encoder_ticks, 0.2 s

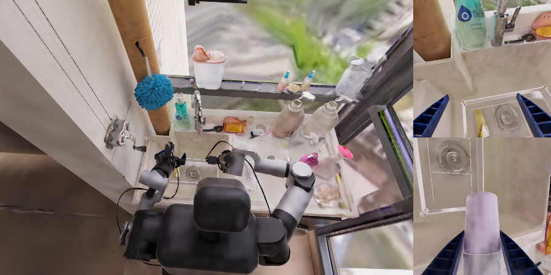R joints -77 -53 73 -113 -56 68 -97, 431 -66 48, 40 20 -90, 92 -1 40, 50. L joints -4 22 -2 -138 -164 -76 -101, 438 205 103, 81 -15 -57, -17 -99 3, 102. Camera -90 11 1187, 51 2 -86, 6 -100 2
1175,1445,2883,765,1415,2819,939,50,2002,2303,2030,474,185,1179,903,102

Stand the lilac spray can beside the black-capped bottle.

1122,1406,2932,689,1461,2876,830,31,2002,2311,2026,474,185,1182,893,100
